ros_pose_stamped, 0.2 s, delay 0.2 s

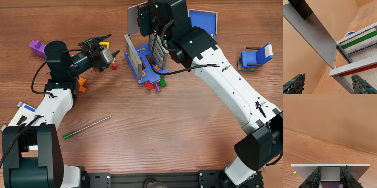R 479 24 325, 81 38 -44, 40 -92 -5, 22. L 416 125 235, 60 -79 -13, -68 -42 -59, 49. Camera 18 46 899, 33 -1 -95, -3 -100 0
right_pose: {position: {x: 0.4788, y: 0.0242, z: 0.3254}, orientation: {x: -0.834, y: -0.158, z: -0.512, w: 0.130}}
right_gripper: {position: 0.0216}
left_pose: {position: {x: 0.4161, y: 0.1255, z: 0.2345}, orientation: {x: 0.532, y: -0.529, z: 0.654, w: 0.093}}
left_gripper: {position: 0.0490}

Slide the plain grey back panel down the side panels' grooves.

right_pose: {position: {x: 0.4801, y: 0.0243, z: 0.3263}, orientation: {x: -0.834, y: -0.157, z: -0.514, w: 0.126}}
right_gripper: {position: 0.0103}
left_pose: {position: {x: 0.4160, y: 0.1255, z: 0.2344}, orientation: {x: 0.532, y: -0.530, z: 0.654, w: 0.092}}
left_gripper: {position: 0.0498}
